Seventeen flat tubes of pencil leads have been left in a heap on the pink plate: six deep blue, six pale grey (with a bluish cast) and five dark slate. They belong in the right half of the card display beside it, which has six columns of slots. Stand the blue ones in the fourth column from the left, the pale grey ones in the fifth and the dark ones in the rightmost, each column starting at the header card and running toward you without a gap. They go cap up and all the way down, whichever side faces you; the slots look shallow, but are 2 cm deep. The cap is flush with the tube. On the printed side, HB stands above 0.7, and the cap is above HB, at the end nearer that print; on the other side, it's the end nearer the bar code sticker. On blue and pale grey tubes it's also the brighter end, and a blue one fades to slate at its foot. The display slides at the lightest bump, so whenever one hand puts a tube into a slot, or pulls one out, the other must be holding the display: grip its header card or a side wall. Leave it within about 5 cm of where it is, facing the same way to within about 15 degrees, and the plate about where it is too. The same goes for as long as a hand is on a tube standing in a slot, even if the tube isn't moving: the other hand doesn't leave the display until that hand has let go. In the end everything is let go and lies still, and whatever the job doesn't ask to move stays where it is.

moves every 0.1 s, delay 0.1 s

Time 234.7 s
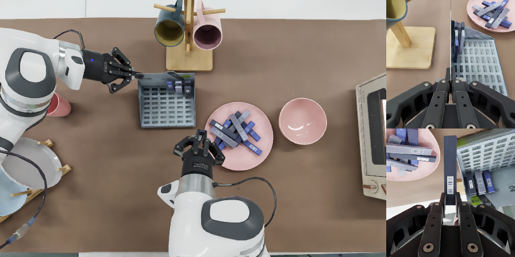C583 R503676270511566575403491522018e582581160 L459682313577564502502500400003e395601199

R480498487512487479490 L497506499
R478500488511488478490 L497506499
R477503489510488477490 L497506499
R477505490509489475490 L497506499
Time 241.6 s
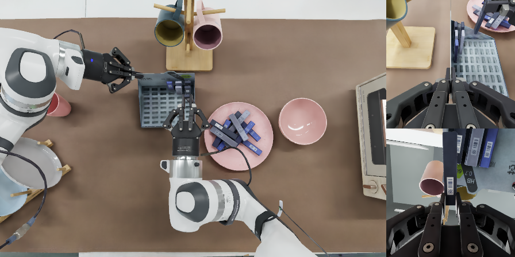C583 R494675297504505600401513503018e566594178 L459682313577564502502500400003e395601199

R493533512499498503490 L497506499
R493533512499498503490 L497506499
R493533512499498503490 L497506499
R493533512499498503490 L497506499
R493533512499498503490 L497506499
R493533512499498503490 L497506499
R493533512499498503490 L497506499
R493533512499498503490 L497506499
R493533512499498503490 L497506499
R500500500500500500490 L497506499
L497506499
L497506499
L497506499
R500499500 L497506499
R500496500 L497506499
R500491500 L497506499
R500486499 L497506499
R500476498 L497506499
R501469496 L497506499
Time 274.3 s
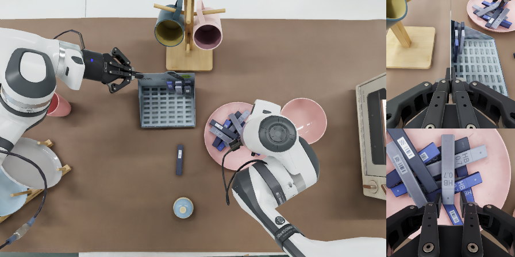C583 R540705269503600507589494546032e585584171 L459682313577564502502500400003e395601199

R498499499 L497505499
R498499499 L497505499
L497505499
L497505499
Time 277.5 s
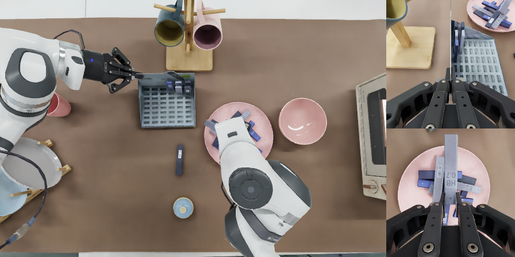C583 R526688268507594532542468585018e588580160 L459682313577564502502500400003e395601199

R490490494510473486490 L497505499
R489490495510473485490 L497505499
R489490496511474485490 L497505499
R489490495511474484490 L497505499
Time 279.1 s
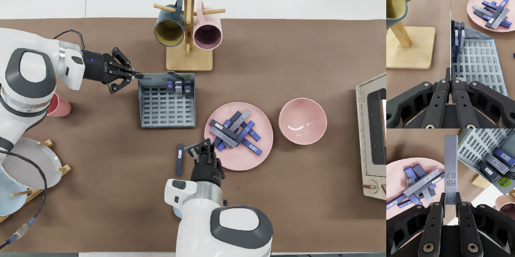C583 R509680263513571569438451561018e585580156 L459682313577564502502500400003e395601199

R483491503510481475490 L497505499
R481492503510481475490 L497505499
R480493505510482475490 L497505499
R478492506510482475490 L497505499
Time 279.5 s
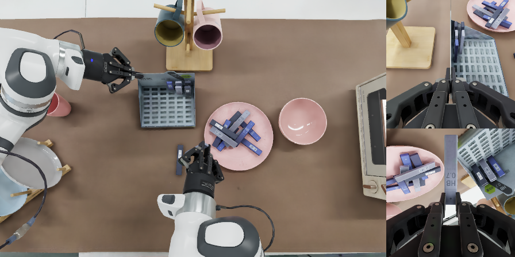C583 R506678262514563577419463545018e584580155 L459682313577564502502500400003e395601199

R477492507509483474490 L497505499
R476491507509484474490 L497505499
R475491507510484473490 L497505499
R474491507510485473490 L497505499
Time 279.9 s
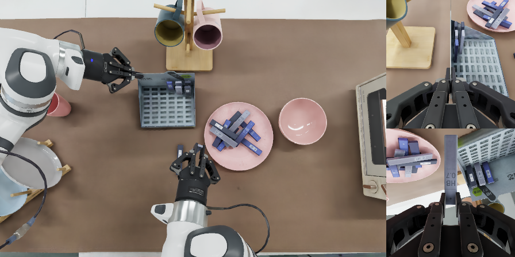C583 R502676261516554583406481530018e581581156 L459682313577564502502500400003e395601199

R474491506510485473490 L497505499
R474491506510486473490 L497505499
R474490506510486472490 L497505499
R473490506510487472490 L497505499
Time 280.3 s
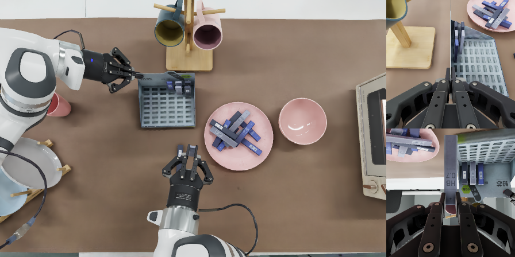C583 R497674260517544588401504517018e577582158 L459682313577564502502500400003e395601199

R473490506509488472490 L497505499
R472490506509489472490 L497505499
R477492506508491480490 L497505499
R477493506508492481490 L497505499
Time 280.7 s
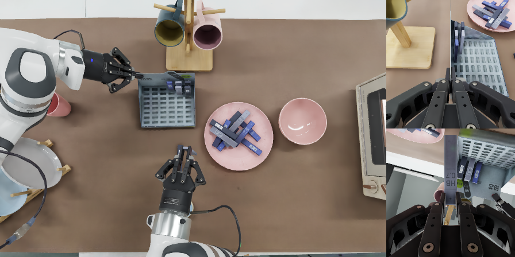C583 R493672260518535592404528508018e574584159 L459682313577564502502500400003e395601199

R479492506507493481490 L497505499
R479491506507493481490 L497505499
R477491505507493482490 L497505499
R477492505507493482490 L497505499
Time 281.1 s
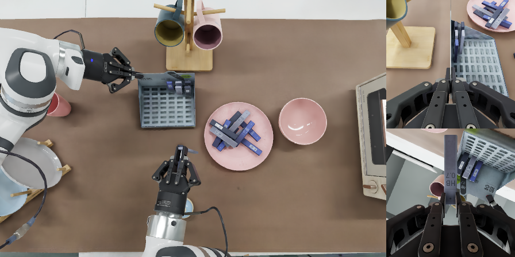C583 R490671260518528594410543505018e571585160 L459682313577564502502500400003e395601199

R478492505507494482490 L497505499
R479493505507494484490 L497505499
R482494505506495489490 L497505499
R484495505505496493490 L497505499
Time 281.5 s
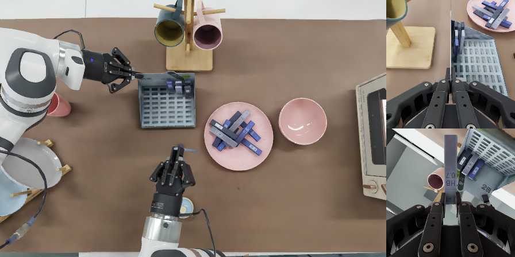C583 R488670259518523596417556503018e568586161 L459682313577564502502500400003e395601199

R486495505504497495490 L497505499
R487494506504497496490 L497505499
R487494505504497496490 L497505499
R487494505504497497490 L497505499
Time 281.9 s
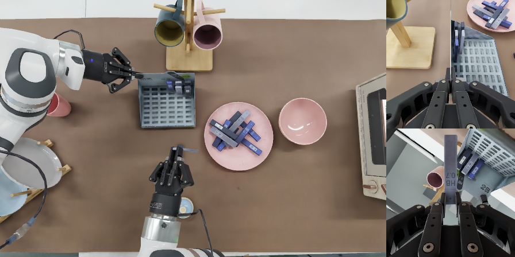C583 R487670259518521596418558502018e567587162 L459682313577564502502500400003e395601199

R489497504503498498490 L497505499
R493499504 L497505499
R496500503 L497505499
R499500502 L497505499
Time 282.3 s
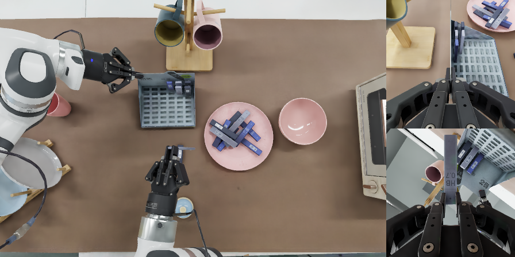C583 R484669260516518597420559503018e566588163 L459682313577564502502500400003e395601199

L497505499
R502499500 L497505499
R502499500 L497505499
R502499500 L497505499
R502499500 L497505499
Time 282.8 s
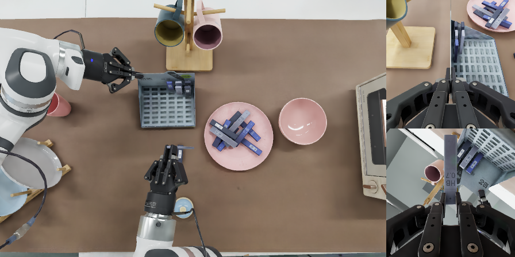C583 R483669261517518597420560503018e565588163 L459682313577564502502500400003e395601199

R502499500 L497505499
R502499499 L497505499
L497505499
L497505499
L497505499
L497505499
L497505499
L497505499
L497505499
R502502514502499507490 L497505499
R503506528505498513490 L497505499
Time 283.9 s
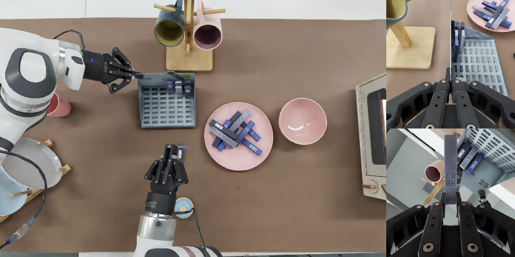C583 R484669261517518597420559503018e566588163 L459682313577564502502500400003e395601199

R503508530504498514490 L497505499
R505514537504498518490 L497505499
R502518541505498520490 L497505499
R500519534504498518490 L497505499
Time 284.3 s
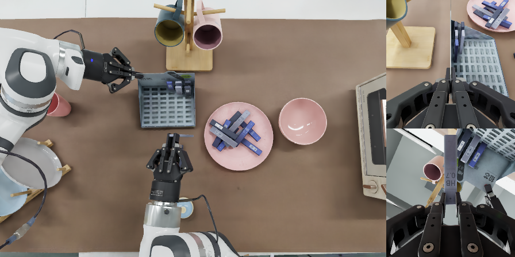C583 R485668270512514598413548504018e567588166 L459682313577564502502500400003e395601199

R498522538504498519490 L497505499
R496521542504497521490 L497505499
R494518538503498518490 L497505499
R494519543503498519490 L497505499
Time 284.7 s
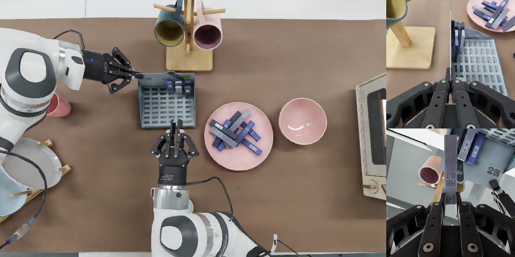C583 R487671279506510599405532503018e566590170 L459682313577564502502500400003e395601199

R493518544503498519490 L497505499
R492517539503498517490 L497505499
R493519537502499513490 L497505499
R492519532501499510490 L497505499
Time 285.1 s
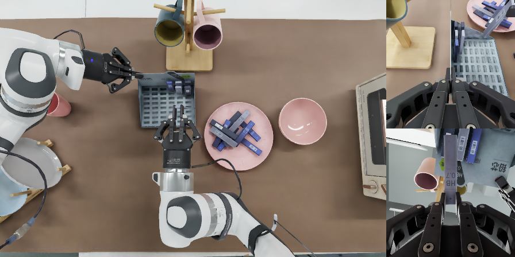C583 R488673290503507600402518502018e565593175 L459682313577564502502500400003e395601199

R491518529500499507490 L497505499
R491515522500499506490 L497505499
R491516519500500504490 L497505499
R492517515500500504490 L497505499
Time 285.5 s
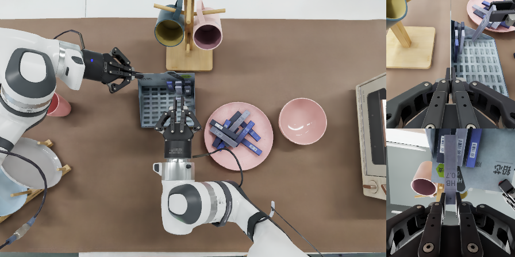C583 R488676295502507600401513501018e564596179 L459682313577564502502500400003e395601199

R492519514500500504490 L497505499
R493519514500500504490 L497505499
R493519513500500503490 L497505499
R493518512500500503490 L497505499
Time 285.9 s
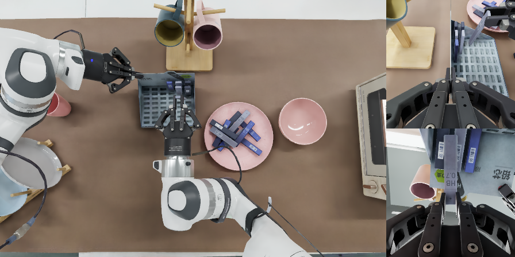C583 R488679297502507600401513501018e562597180 L459682313577564502502500400003e395601199

R493517512500500503490 L497505499
R494515511500500503490 L497505499
R494512510501500504490 L497505499
R494510509501500504490 L497505499
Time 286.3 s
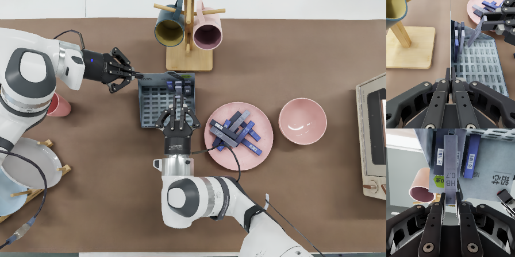C583 R488681298502507600401513501018e562598182 L459682313577564502502500400003e395601199

R494509509501500503490 L497505499
R494508509501500503490 L497505499
R495508509501500503490 L497505499
R495508508 L497505499
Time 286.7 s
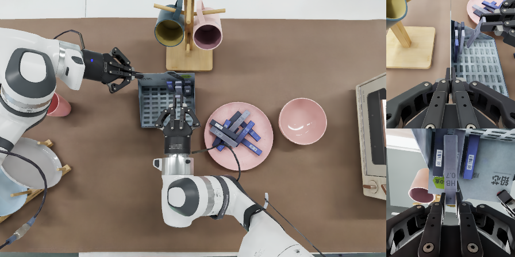C583 R487682298502507600401512501018e561599182 L459682313577564502502500400003e395601199

R495507505 L497505499
R496504502 L497505499
R496500499 L497505499
R498497497 L497505499
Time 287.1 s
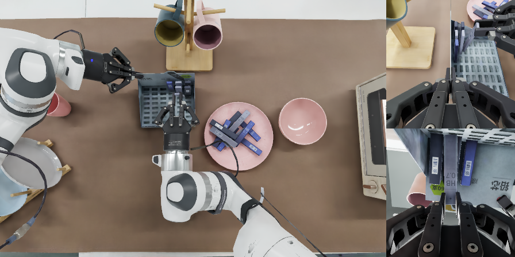C583 R487684301502507600401510501018e560601184 L459682313577564502502500400003e395601199

R500496497 L497505499
R502497498 L497505499
R503497499 L497505499
R504497499 L497505499
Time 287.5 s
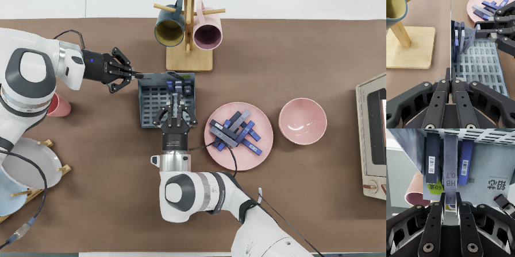C583 R485684300501506600401510501018e559602184 L459682313577564502502500400003e395601199

R503497498 L497505499
R502497498 L497505499
R502497498 L497505499
R502498498 L497505499
R502498498 L497505499
R502499498 L497505499
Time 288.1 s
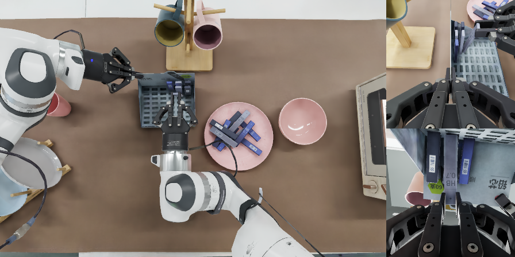C583 R486684301501506600401510501018e559602184 L459682313577564502502500400003e395601199

R502500497 L497505499
R503501497 L497505499
R503501497 L497505499
R502501498 L497505499
